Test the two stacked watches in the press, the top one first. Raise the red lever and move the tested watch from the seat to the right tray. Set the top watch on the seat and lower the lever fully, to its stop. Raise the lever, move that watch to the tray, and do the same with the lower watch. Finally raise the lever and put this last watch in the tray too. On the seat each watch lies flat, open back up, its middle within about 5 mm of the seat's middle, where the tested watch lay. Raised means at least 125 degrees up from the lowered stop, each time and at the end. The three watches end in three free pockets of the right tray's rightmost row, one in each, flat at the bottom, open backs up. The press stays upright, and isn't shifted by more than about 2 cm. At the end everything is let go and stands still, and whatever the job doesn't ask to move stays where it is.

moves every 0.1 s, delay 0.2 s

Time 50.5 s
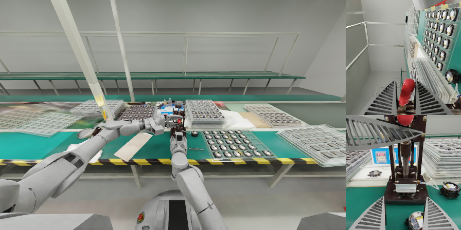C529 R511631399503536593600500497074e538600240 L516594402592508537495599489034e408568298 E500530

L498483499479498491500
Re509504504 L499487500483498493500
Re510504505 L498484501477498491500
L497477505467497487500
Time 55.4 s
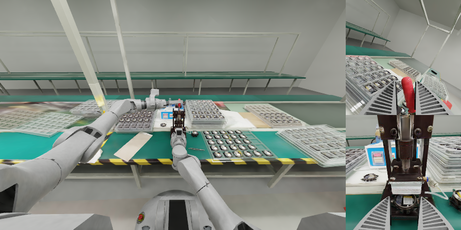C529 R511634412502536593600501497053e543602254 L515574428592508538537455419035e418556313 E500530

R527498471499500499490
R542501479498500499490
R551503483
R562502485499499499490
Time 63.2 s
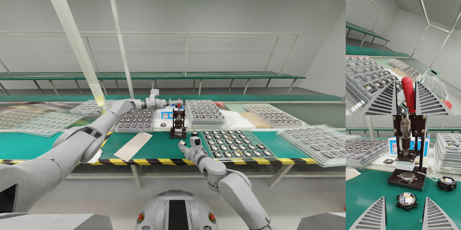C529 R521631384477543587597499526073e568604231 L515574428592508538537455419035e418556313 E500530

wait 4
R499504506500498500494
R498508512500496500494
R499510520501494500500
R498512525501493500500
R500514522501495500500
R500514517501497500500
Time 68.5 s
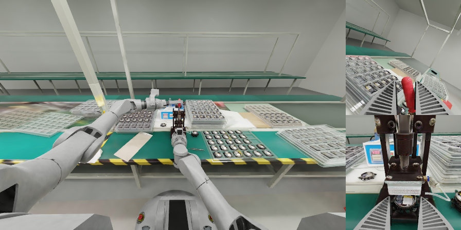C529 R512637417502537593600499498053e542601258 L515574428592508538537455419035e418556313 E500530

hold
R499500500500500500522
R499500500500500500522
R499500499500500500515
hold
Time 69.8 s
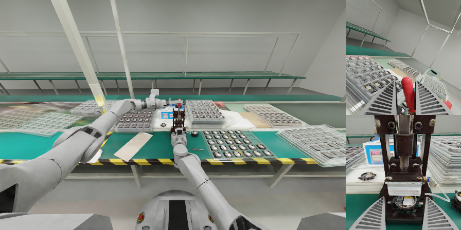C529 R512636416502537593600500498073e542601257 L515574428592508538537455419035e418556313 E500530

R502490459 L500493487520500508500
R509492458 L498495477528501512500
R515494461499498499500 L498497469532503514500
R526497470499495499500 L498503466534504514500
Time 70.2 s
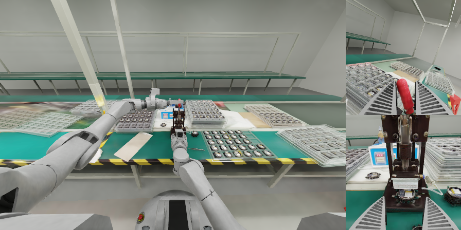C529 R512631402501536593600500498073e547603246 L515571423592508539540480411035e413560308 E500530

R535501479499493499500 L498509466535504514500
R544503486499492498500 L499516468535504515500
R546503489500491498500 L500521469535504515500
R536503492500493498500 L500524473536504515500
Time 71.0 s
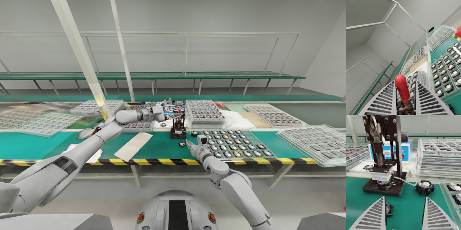C529 R536631391487537592599498515073e570604232 L514583403592508539515583447035e405569294 E500530

R502499500 L500522498531504512500
L501511500521503507500
L501509501516502506500
L501512503518502508500
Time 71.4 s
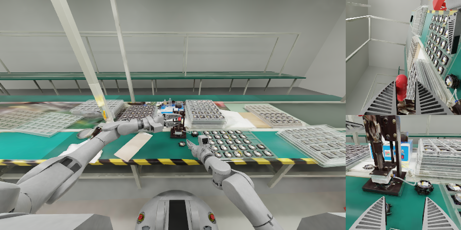C529 R536631391486537592599498515073e571604232 L514593401592509539497599485035e407570296 E500530

L501509504516502506500
L501506504512501504500
L500506505510501504500
L500505504509501504500
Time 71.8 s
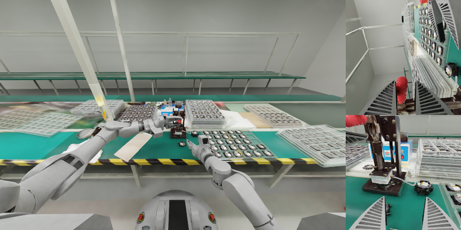C529 R536630391486537592599498515073e571604232 L514598402592508538487599510035e408569297 E500530

L499502504505500502500
L498502503
L498502502
L498503502
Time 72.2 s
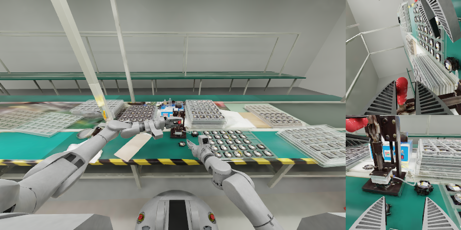C529 R536630391486537592599498515073e571604232 L515599403592507537485597518035e408568298 E500530

L498503502
L498503502
L498502502
L498502502
R492500503500501500500 L502497500491498498500
R485500505500503500500 L505491498483498494500
R471501510500506500500 L507481491473499488500
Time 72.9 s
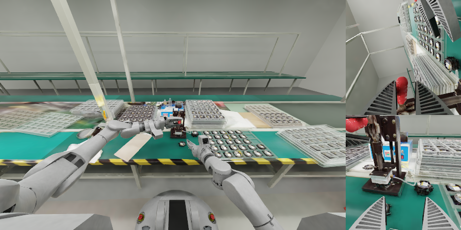C529 R536630391487537592599498515073e569604232 L515599404592508538485598515035e408568298 E500530

R461501515500508500500 L504476492469498486500
R474499511500505501500 L503481492476499489500
R475497512500505501500 L501477495475498488500
R484499508500504500500 L500483497482498491500
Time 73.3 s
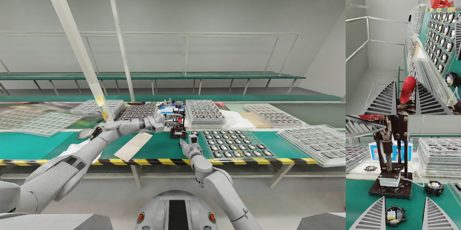C529 R523631395494537593600499507073e558605237 L516592402592509538500597477035e408571296 E500530

R473498510501504501500 L499480499477498490500
R477498510501506500500 L498473504467497485500
R476497509500504501500 L498470508463497484500
R489496506 L498473514464497485500
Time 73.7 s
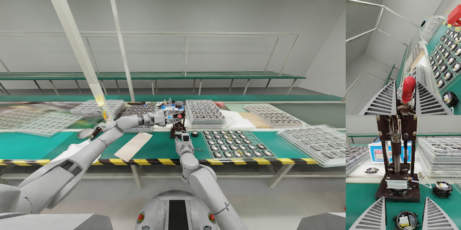C529 R516632398500538593600499501073e550604240 L515585402592509538514584447035e407572294 E500530

R495497503 L498472520465496485500
R498498501 L499475525466496485500
R499498501 L501480527466496485500
R499498501 L501486531467496485500
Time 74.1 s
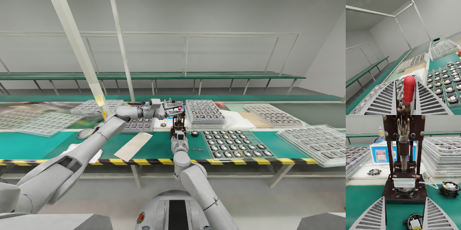C529 R512632399502538592600500498073e545603243 L515576408592509538532540414035e407570296 E500530

R499498501 L501490532467497486500
R499498501 L501496532468497486500
L501500532469496486500
L501503525475497489500
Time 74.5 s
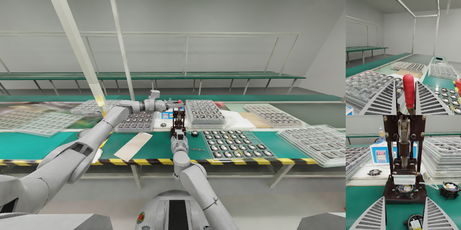C529 R512631399502538593600500498073e545603243 L515573419592508538539488409035e413565304 E500530

L501503518481498492500
L501499509490499496500
L501496503497500498500
L501496501
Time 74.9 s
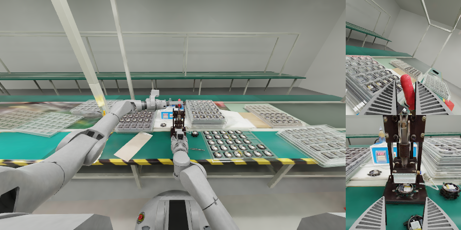C529 R512631400502538593600500498073e545603243 L515575428592509539538454420035e419559313 E500530

L501496500
L501496500
L501496500
L501497501
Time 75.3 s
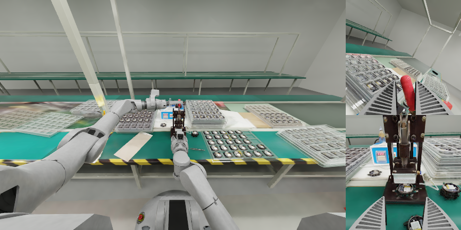C529 R512631400502538593600500498073e545603243 L515575429592509539538453420035e420558313 E500530

L501497501
L500498500
hold
hold
hold
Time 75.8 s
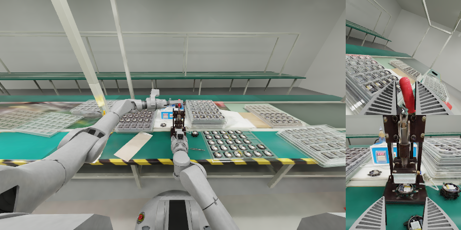C529 R512631400502538593600500498073e545603243 L515574429592508539538453420035e420558313 E500530

hold
R500503508
R500506516500501500500
R501509527
R501510535501502500500
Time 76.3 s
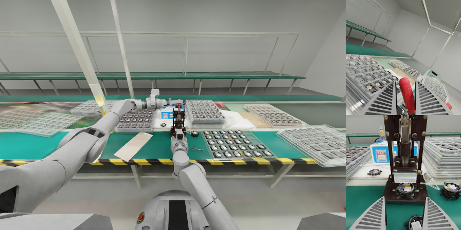C529 R511633402503538593600499498073e544602246 L515574429592508539538453420035e420558313 E500530

R501508531
R501504524
R501503518
R501503515
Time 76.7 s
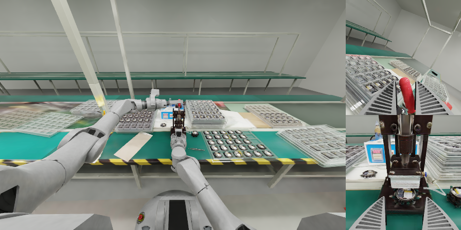C529 R512637412504537593600498496073e541601255 L515574429592508539538453420035e420558313 E500530

R501501509
R501499504
hold
hold
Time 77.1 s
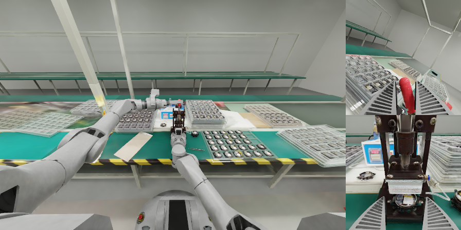C529 R512637417504537593600498496073e541601259 L515574429592508539538453420035e420558313 E500530

hold
hold
hold
R501500500500500501472
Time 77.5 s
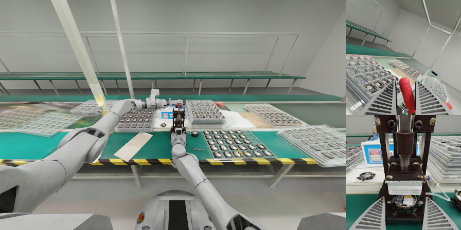C529 R512637417504537593600499496073e541601259 L515574429592508539538453420035e420558313 E500530

R501500500500500500472
R501500500500500500489
R500500500500500500492
R500500500500500500492
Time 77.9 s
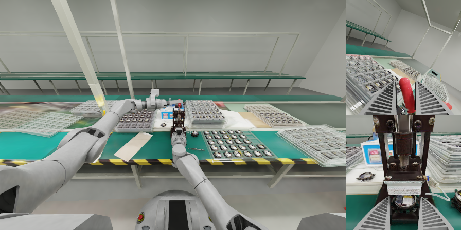C529 R512637417504537593600499496053e541601259 L515574429592508539538453420035e420558313 E500530

R500500500500500500492
R500499499
R500497499
R499494490
R499493480
R499492468
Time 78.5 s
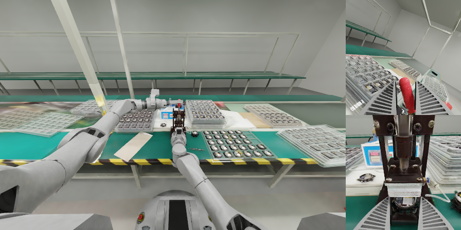C529 R512635416504537593600500496053e541601257 L515574429592508539538453420035e420558313 E500530

R501491460e512506467
R513495463e517506468
R524499471
R539502480
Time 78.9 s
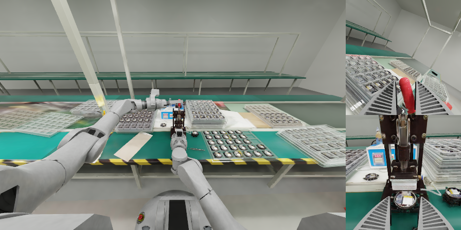C529 R513631403504536593600500496053e545603247 L515574429592508539538453420035e420558313 E500530

R547504485498499500490
R559504489
R566503490498498499490
R569504493498498499490
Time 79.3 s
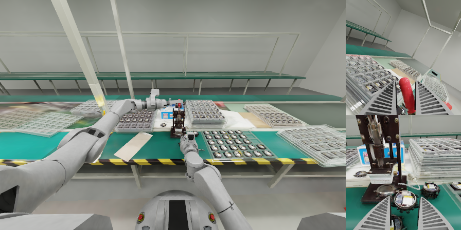C529 R530631398503537593600501496053e554604239 L515574429592508539538453420035e420558313 E500530

R568504496499498499490
R567504497499498499490
R568502498499498499490
R568501500499498499490
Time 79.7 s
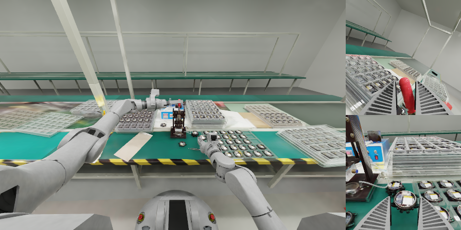C529 R562632397501539592600500498053e571604235 L515574429592508539538453420035e420558313 E500530

R569503500
R569504500498498499490
R569504500
R570504500499499499490e524492508
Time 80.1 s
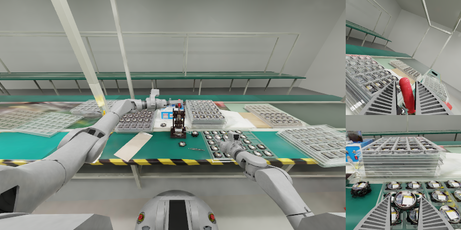C529 R588631398499540592600500501053e583602235 L515574429592508539538453420035e420558313 E500530

R570504500499499500490e523492511
R571503501498499499490
R571500503
R572501504500499499490
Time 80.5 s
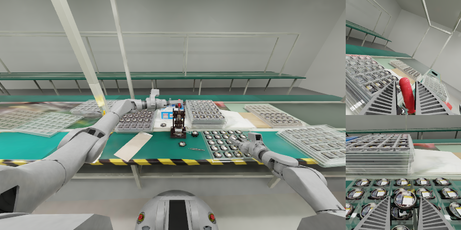C529 R620633397497542591600500503053e596598239 L515574429592508539538453420035e420558313 E500530

R573503504
R569504505500500500490
R563504505
R546502505
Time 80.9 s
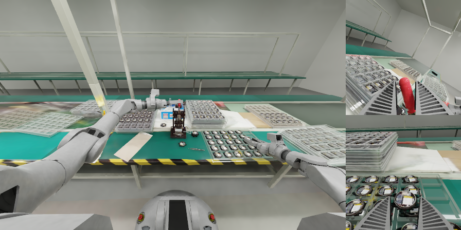C529 R647636398495543590600500505053e605593248 L515574429592508539538453420035e420558313 E500530

R531502505
R514500503
R505498502
hold
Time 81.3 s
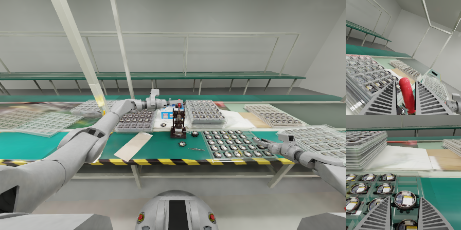C529 R660637400496543590600500504053e609589257 L515574429592508539538453420035e420558313 E500530

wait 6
R500505503
R500509506
R501508505
R501507502
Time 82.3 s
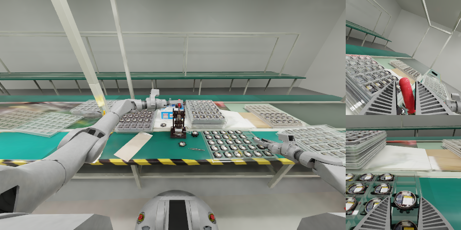C529 R661639401496543590600499505053e609589259 L515574429592508539538453420035e420558313 E500530

R500506500
R499505500
R499503500
hold
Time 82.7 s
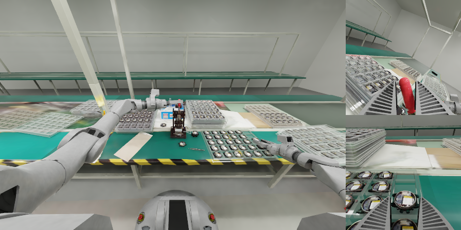C529 R661641401496543590600499504053e608589261 L515574429592508539538453420035e420558313 E500530

hold
hold
R500501500500499500522
R500500500500499500522
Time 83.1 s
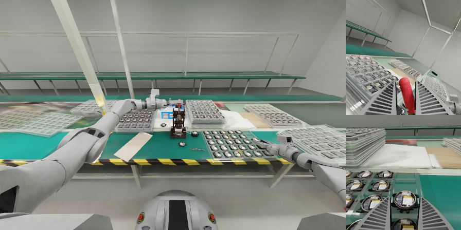C529 R661641401496542590600500504053e608589261 L515574429592508539538453420035e420558313 E500530

R502499501500500499515
R501500500
hold
hold
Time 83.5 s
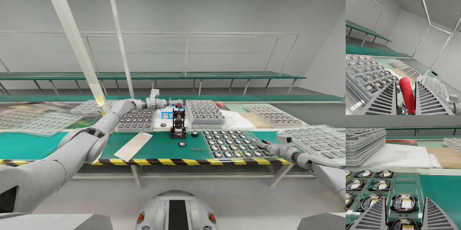C529 R661642401496542590600499505073e608589261 L515574429592508539538453420035e420558313 E500530

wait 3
R499492498
R498484495
R490479491
R480481487
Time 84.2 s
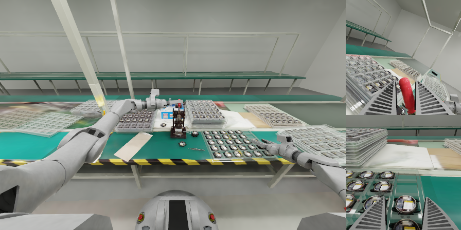C529 R660639401495542590600499506073e608589259 L515574429592508539538453420035e420558313 E500530

R462483482
R450484479
R438493481499498501500
R433500485499498501500
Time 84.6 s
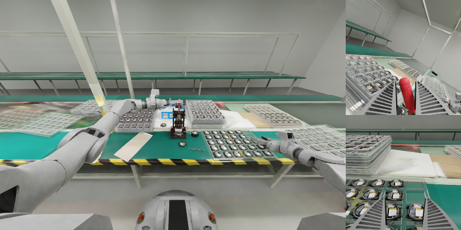C529 R650629397496541591600498505073e608591247 L515574429592508539538453420035e420558313 E500530

R432502489499498502500
R430503490499497502500
R432502491
R433501492500498501500e474511486
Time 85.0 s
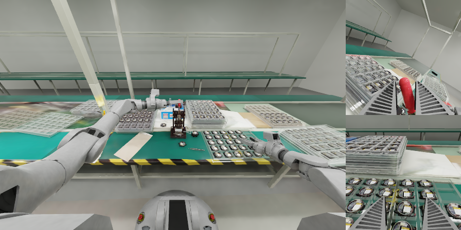C529 R624628392493542590600498508073e601594235 L515574429592508539538453420035e420558313 E500530

R434500492500497500500
R434500492
R435500492500498501500
R436499493500497501500
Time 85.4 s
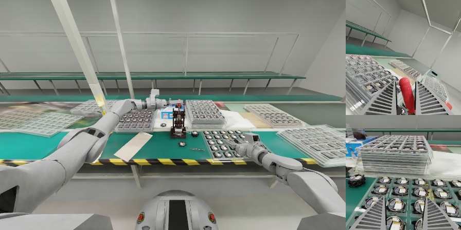C529 R596628389490542590599498512073e592598229 L515574429592508539538453420035e420558313 E500530

R437499493
R436498494500498500500
R436496495
R438496495500498500500e473507502
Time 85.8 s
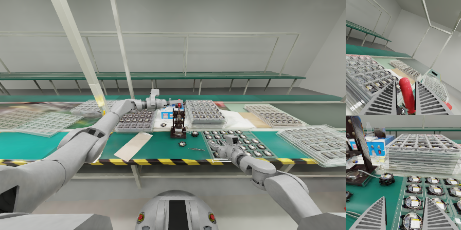C529 R568629385486543589599499515073e583600226 L515574429592508539538453420035e420558313 E500530

R438499497
R438502499500499501500
R445506502500499501500
R454510504500499500500
